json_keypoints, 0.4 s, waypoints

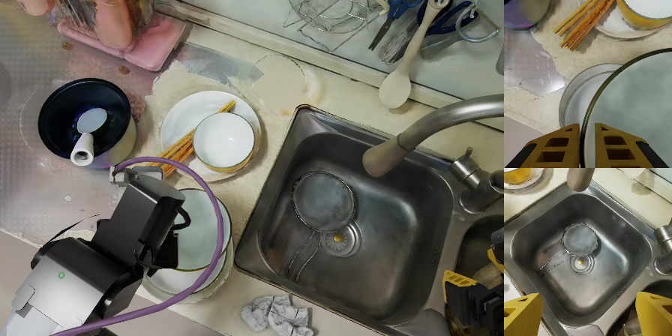R 166 -276 224, 64 32 -70, 45 -89 0, 63. L 203 176 181, 46 7 -89, 7 -100 -4, 7. Camera 69 22 809, 35 1 -94, 6 -100 1
{"right": {"points": [89.2, -315.1, 308.1, 146.7, -239.1, 224.2, 184.4, -313.3, 224.0]}, "left": {"points": [148.1, 168.0, 287.3, 203.8, 162.5, 180.2, 202.0, 189.3, 181.3]}}

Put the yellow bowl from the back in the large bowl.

{"right": {"points": [89.2, -315.1, 308.3, 146.7, -238.9, 224.4, 184.6, -313.6, 224.3]}, "left": {"points": [127.0, 173.9, 275.1, 185.1, 177.0, 169.7, 182.6, 196.8, 170.8]}}
